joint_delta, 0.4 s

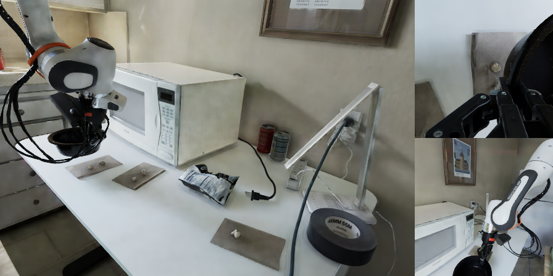R joints -8 13 38 -146 30 163 -1, 401 273 105, -1 32 -95, -2 95 32, 13. Camera 60 -517 471, 71 60 -37, 67 -74 8

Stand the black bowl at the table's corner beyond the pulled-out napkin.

R595555467570433513610487
